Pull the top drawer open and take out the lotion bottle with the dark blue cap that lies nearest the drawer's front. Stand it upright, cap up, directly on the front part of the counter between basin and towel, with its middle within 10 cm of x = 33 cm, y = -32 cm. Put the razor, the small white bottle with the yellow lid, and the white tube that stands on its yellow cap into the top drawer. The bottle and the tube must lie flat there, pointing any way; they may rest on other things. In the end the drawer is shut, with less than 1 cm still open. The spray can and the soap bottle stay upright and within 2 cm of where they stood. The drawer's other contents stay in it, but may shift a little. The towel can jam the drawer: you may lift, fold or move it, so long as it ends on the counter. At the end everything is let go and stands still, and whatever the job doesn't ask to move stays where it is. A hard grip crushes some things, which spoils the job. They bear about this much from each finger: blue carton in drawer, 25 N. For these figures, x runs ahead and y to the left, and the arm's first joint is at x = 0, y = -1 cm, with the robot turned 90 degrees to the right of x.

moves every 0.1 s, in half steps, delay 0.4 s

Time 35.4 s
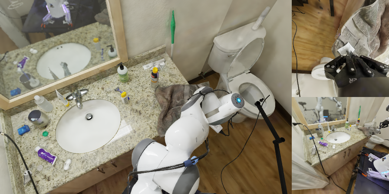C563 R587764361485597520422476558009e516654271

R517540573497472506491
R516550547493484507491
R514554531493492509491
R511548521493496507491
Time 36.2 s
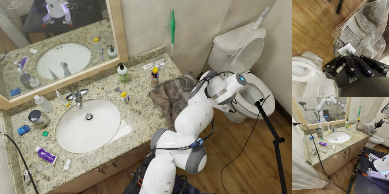C563 R590774385473596511407471525009e531681289

R499516508
R499514506
R499514506
R499512506
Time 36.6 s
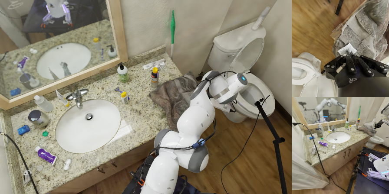C563 R591777386471595509408469523009e534686290

R499512506
R499510506498504498514
R499510506498504500514
R500488502498504500514
R498464500498504500505
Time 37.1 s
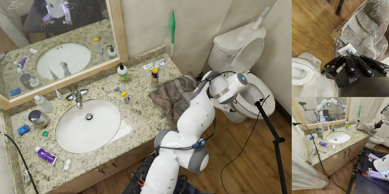C563 R591777386471595509408469523009e535687291

R504422483500514504507
R510386467501524508507
R526366430506550517506
R532358400509570527500
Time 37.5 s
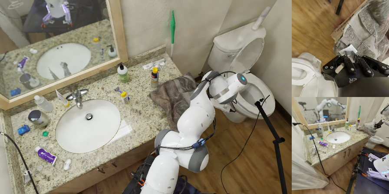C563 R592778386471595509408470523023e535687291

R528388362512576535500
R517420339514574537500
R499474323516558534500
R482514315518542530500
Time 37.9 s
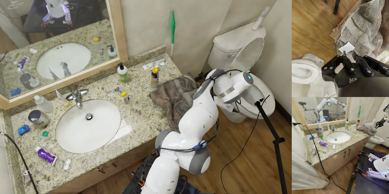C563 R596767384470594514412467535030e535682287

R463552323519526528500
R452574332523514525500
R437590373530506529500
R427600408534504532500
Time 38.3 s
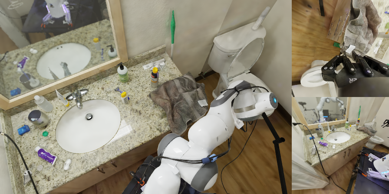C563 R605758364462588530435452558030e536667276

R407608463541502541500
R398616504544500549500
R402616536544498549500
R410614553542498545500
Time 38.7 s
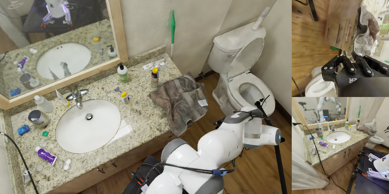C563 R601771342453577542449437558030e539662269

R428596555537496538500
R446576553532496532500
R465550542525496525500
R480530533520498518500
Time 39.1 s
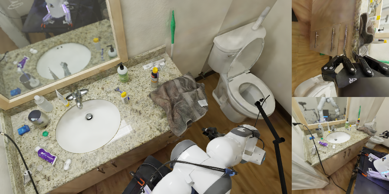C563 R587788341437553557468416543030e547670271

R492510519513498511500
R501496510508498503500
R504486504506498499500
R504482502
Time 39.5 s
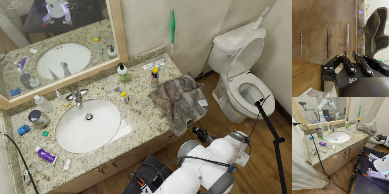C563 R577802348429533562484406531030e556686275

R500484500
R498486496
R498488496
R498490496
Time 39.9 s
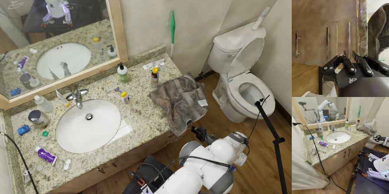C563 R576805350428528563487405527030e558691275

R498490496
R498492496
R498492496
R498494496
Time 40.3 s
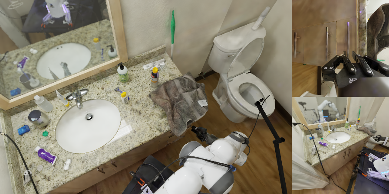C563 R577804350427527563486404526030e558691275

R495498495
R495500495
R497502494
R498502496
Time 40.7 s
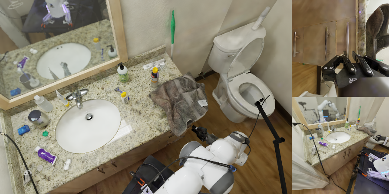C563 R577803351427527563486404525030e558691275

hold
hold
hold
hold
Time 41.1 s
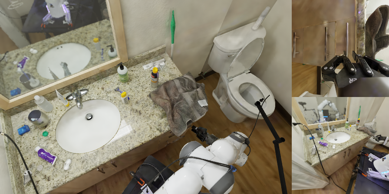C563 R576802350427527563486404525030e558690275

R484508516
R467514530
R449520546
R438526558
R446524555
R457522545
R479516529
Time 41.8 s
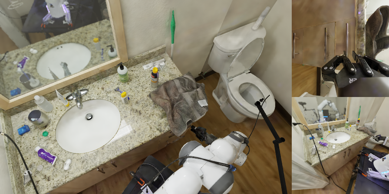C563 R574803351427527563486404525030e557690275

R496512517500506500500
R505510511500506500470
R507508509500506500470
R505508511502506500472
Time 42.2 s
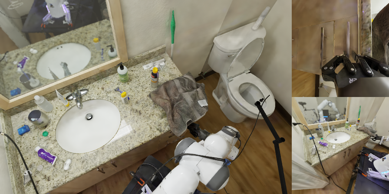C563 R565805358426528561485404526030e554690279

R503508512502506500483
R515504492494506497488
R527504471485504492488
R545506436472504485488
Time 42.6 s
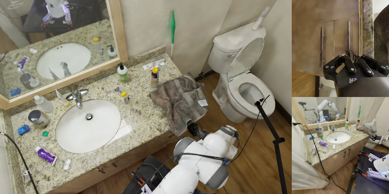C563 R564806358426528561485405526015e553690279

R561508406459504479490
R573508383451504474490
R578508372446504472490
R579508370447506474490
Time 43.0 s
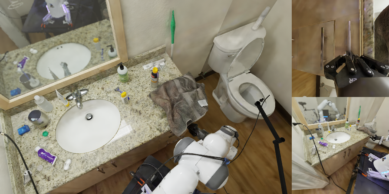C563 R565806357427530562484405528013e553689279

R578508372449506474490
R576508374451504476490
R574508376453504475490
R574508376453504475490
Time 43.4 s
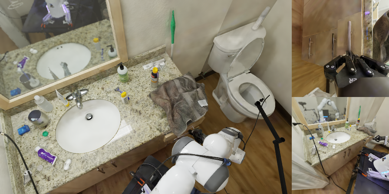C563 R573806343431548554475414544013e550681277

R574508376453504475490
R574508376453504475490
R574508376453504475490
R569508385455504477490
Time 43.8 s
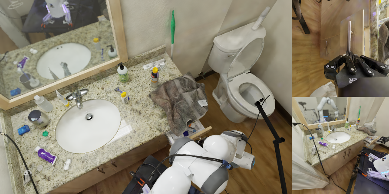C563 R581806327437563544467426559013e547674275

R564508394459502479490
R552508415466502482490
R542508433472502485490
R531508456479502490490
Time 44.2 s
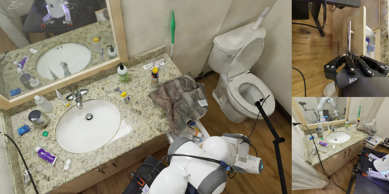C563 R591807309445578530460444573013e544670274

R521508473483502492490
R516508482485502494490
R514508486487502493490
R514508486487502495490
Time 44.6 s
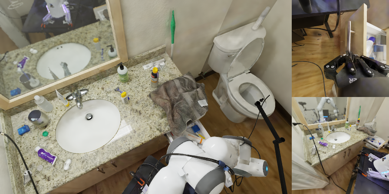C563 R597807298450584521457455578013e542669274

R514508486487502495490
R514508486489502495490
R513508490492502497490
R511508493494502497490
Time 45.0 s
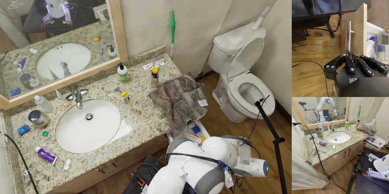C563 R598807296451585519457458580012e542668274

R509508495
R510508497
R510508497
R510508497
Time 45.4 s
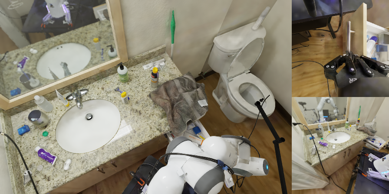C563 R598807295452586516457461581012e542668274

R510506497498500498514
R510506497498500498508
R519486494498500498508
R526464497
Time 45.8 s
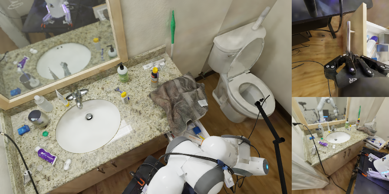C563 R598807295452586516457462582012e541668274

R536424500482496500529
R547386507466492500529
R536362528453488495526
R516358552451482494517
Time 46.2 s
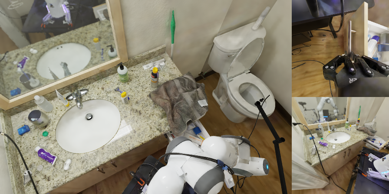C563 R599807294454587514456463582020e541668274

R475378575460476485508
R444400587469468475500
R411444579475480479500
R389476567480494480500
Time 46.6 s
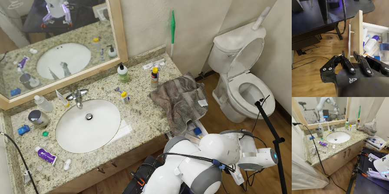C563 R606794292456590497452480585045e537666275

R377522537479520490500
R374554511476540499500
R389566495476550505500
R407570495479552507500
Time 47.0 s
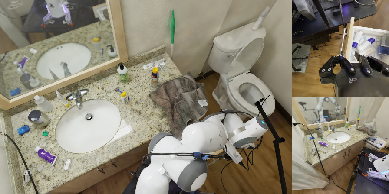C563 R603781303469592476441500580050e526662277

R430558502485544506500
R444546507489534507500
R461528513493522507500
R472512515499514506500
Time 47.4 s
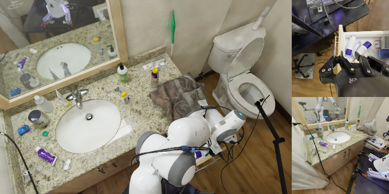C563 R583787307469590468454516588050e516661279

R478504517501508508500
R480498516503506508500
R480498516503504508500
R482498516503504508500
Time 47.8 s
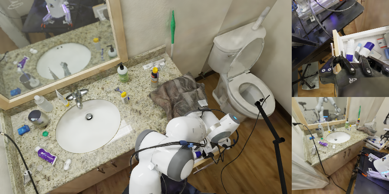C563 R578794306465587467468522592050e516663282

R484498514501504508500
R487498510501502506500
R495498509
R501498506
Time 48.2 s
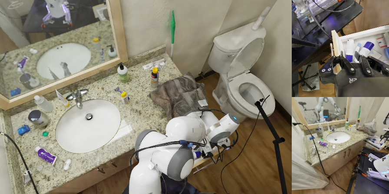C563 R577794306464587468470522593050e515664283

R504500504
R506502499
R506502497
R504502498
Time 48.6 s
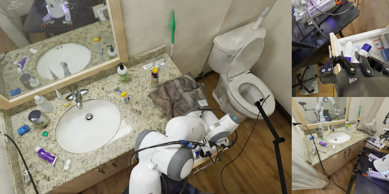C563 R574794308461587469471520593050e515664283

hold
hold
hold
hold
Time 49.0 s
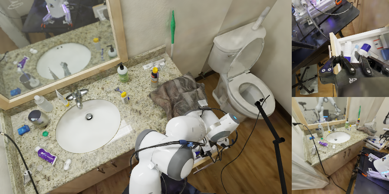C563 R575794308461586469470520593050e516664283

R490516499496502500500
R482530498494506501500
R471550495490510501500
R467564494488512501500
R469566490488512501500
R475562489490510499500
R480556488494506497500
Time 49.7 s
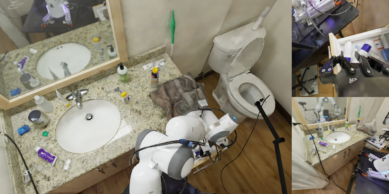C563 R573796308460586468472521593050e516665284

R484550488498504496500
R489542489
R490536487
R495524489
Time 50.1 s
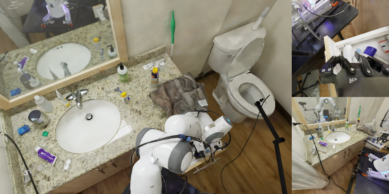C563 R567805306456583465476526593050e516670288

R499514490
R501512492
R501512492
R501510492
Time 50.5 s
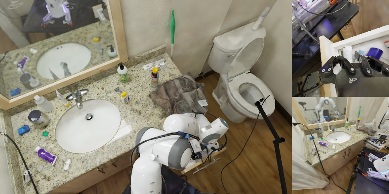C563 R565810306455582464476528593050e516674290

R501510492
R501510492
R501510492
R501510492502500496494
R501510492502500496494
R501510492
R501508492
R501508494
R500506496
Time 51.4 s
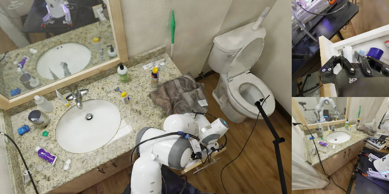C563 R565811305455582464477528593046e516674290

hold
hold
R498494502
R498494502
